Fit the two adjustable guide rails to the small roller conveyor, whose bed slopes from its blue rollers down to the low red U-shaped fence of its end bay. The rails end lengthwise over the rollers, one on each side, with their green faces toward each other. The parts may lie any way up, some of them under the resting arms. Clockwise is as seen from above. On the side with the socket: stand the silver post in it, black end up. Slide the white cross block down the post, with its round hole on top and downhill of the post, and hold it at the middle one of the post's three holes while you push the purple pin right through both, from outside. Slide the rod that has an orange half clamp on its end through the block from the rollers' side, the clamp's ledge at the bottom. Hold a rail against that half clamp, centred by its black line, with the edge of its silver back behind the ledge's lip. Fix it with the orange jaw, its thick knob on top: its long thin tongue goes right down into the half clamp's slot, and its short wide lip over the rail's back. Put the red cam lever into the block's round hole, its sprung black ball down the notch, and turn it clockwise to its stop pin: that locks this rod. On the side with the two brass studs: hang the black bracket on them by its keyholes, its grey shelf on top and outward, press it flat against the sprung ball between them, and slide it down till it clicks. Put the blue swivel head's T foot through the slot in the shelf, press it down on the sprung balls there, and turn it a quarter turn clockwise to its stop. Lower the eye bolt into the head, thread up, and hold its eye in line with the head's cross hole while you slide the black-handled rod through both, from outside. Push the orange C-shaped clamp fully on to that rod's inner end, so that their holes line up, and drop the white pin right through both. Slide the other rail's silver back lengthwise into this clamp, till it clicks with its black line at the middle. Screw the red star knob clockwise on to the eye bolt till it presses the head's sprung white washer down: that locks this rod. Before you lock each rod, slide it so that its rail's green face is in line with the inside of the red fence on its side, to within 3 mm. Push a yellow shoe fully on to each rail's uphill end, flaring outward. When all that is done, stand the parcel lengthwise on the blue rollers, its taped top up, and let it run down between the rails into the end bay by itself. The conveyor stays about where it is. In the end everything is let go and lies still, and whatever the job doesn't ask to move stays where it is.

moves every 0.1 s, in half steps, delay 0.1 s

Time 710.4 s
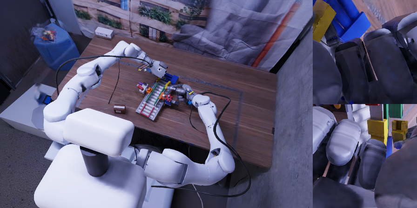C559 R518771440407531520463429440063e565725310 L503778470516578560597499475010e418697405

R497502498 L501504498
R497502498
R497502498
R497502498
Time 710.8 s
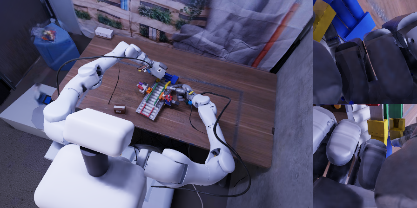C559 R518771440407531519463429440063e565725310 L502780470516579560597499474010e419697405

R497502498
R497502498
R497502498
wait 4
R496480500502500497500
R491460500504502493500
R488432500510504487500
R487418499511504485500
R478402499513504482500
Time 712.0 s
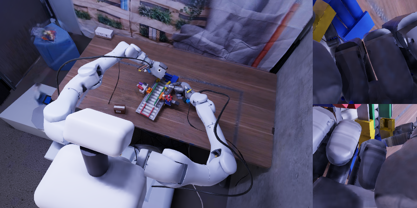C559 R516763440409536522458433439063e567724309 L502779470517579560597499474010e419697405

R477394501515506478500
R469386501519506474500
R468390500521508471500
R460406498523508472500
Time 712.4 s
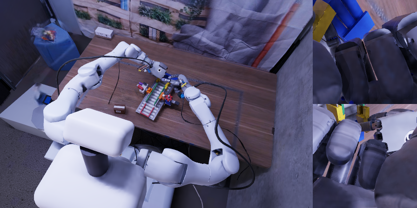C559 R512747439416547529447444437063e568721310 L502779470517579560597499474010e419697405

R458424497523506472500
R458452497520506470500
R456468496520506470500
R453486494519506471500
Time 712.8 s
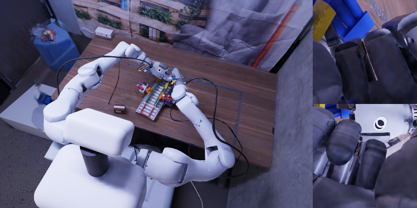C559 R505732439432559544431469434063e565723317 L502779470517579560597499474010e419697405

R453498494519506471500e478508534
R453516494519506471500e479508532
R455528495517506470500
R452552491514506471500
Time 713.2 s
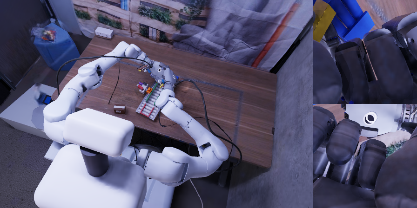C559 R498732439449565557423494437063e560726322 L502779470517579560597499474010e419697405

R452568491515506474500
R466560492508502482500
R472566493503502486500
R479564500510506483500
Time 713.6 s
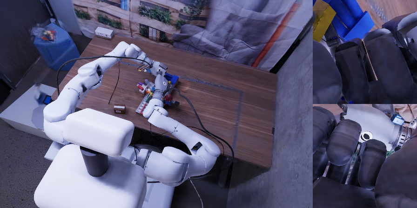C559 R491742438462566565421513440063e553732324 L502779470517579560597499474010e419697405

R475574495507504483500e460540482
R474584492504502484500e458542473
R479584493504504489500
R481578494504504489500
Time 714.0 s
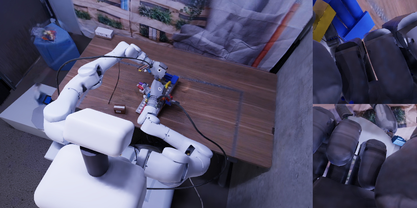C559 R487754438472565571421526445063e546738322 L502779470517579560597499474010e419697405

R489548496502502492500
R492538498501500494500e473522478
R497530501504502493500e470526471
R494542494
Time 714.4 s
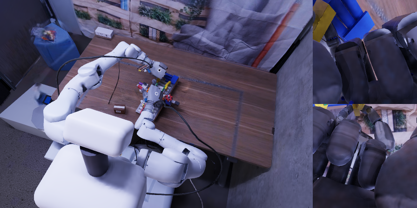C559 R485762438477564573422533447063e541742319 L502779470517579560597499474010e419697405

R497534498500502496500
R497520501
R497518501502502497500e474518476
R497516501e471522470
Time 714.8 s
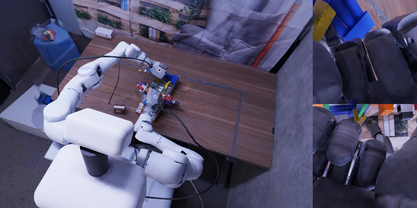C559 R484768437479564574423536448063e537745316 L502779470517579560597499474010e419697405

R499526497500502500500
R503522499502502497500
R502512501
R500506500e487508486
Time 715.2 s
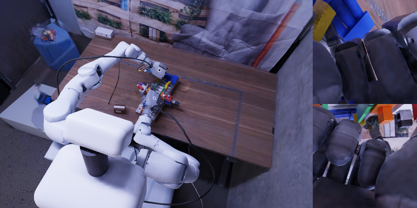C559 R483771437481563575423537449063e533747313 L502779470517579560597499474010e419697405

Re489508487
R503504499
R503500502
R503498502
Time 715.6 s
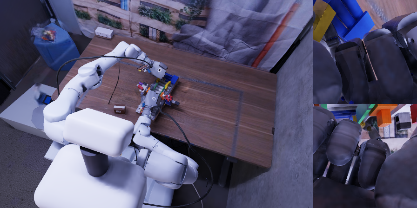C559 R483772437481563575423538449063e532748311 L502779470517579560597499474010e419697405

R503500502
R505500503
R505498503
R503498502
R503498502
R503498502
R503498502
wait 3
L499500497502502501493
L499498495505506503493
L496500495502504504493
L493504496
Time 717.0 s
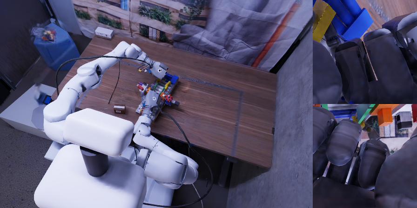C559 R483772437481563575423538449063e532748311 L503779469517578561596500472010e418697405

L494504499
L495502497
L495502497
L495504497
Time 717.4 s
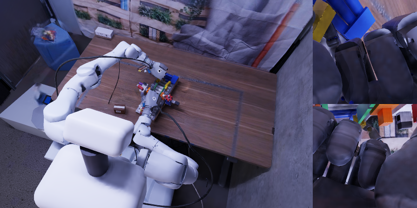C559 R483772437481563575423538449064e532748311 L502779468517578560596501472010e417697405

L495504497
L493504496
L494502494
L494502494
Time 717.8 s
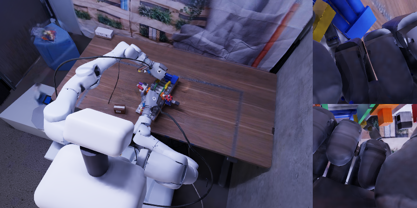C559 R483772437481563575423538449064e532748311 L502779468517578561596501472010e416697405

L494504494
L494506494
L494506494
L495506497
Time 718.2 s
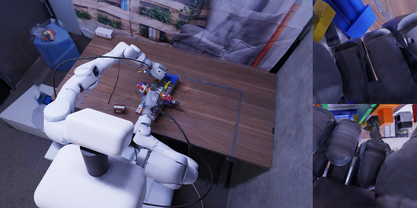C559 R483772437481563575423538449064e532748311 L502779467517578561596501472010e414698405

L497504498
L497502498
L497502498
L497502498
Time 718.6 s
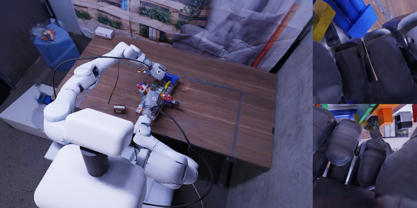C559 R483772437481563575423538449064e532748311 L501779467517578561596501472010e414698405

L497504498
L497504498
L497504498
L498502499
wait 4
L499500502503502502493
L501500503509502505493
L501500503508502502493
hold
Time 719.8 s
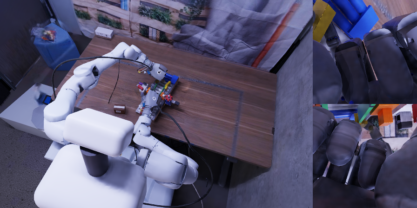C559 R483772437481563575423538449064e532748311 L501779467516576563596504471010e413698405

hold
hold
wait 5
L498500499501500503493
L497500498
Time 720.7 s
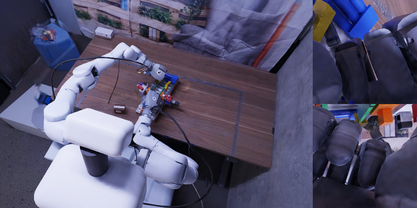C559 R483772437481563575423538449064e532748311 L501779467516576563596504471010e412698405

L498500496
L497500498
L498502496
L498502496
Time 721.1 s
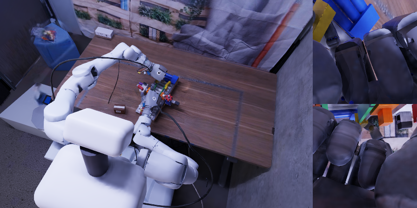C559 R483772437481563575423538449064e532748311 L501779467516575564596505471010e412699405

L498502496
hold
hold
hold
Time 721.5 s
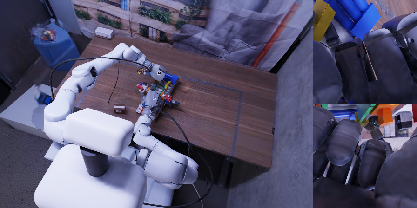C559 R483772437481563575423538449064e532748311 L501779466516575564596505471010e411699405

hold
L498500499
L498500496
L496500495
L496502495
L497502494
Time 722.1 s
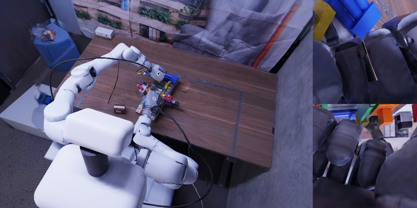C559 R483772437481563575423538449064e532748311 L500779466516576564596505471010e410699405

L495502493
L495502493
L496502495
L498502496
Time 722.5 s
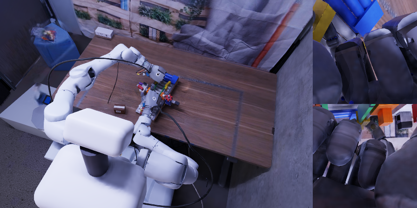C559 R483772437481563575423538449064e532748311 L500780464516576564596505471010e408700405

L498502496
L498500496
hold
hold
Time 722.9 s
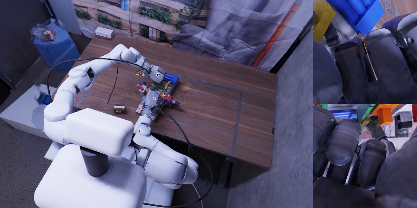C559 R483772437481563575423538449064e532748311 L499780464516576564596505471010e407700405

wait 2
R499494497497488489500
R499490497496478479500
R501482498496474475493
R496480495496472475493
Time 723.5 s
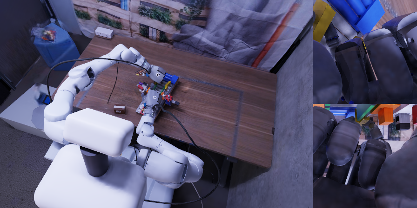C559 R483771437480567572432543441063e540744314 L499780464516576564596505471010e407700405

R496480495497470473494
R496482495497470473500
R498486496497470473495
R496486495496470475500
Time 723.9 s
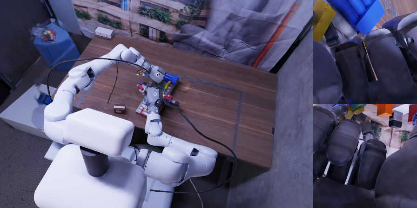C559 R483769436479573565454551428054e554733319 L499780464516576564596505471010e407700405

R499488495494472474495e549440514
R498488496497472473500
R498492496496472475495
R500494496494472474500
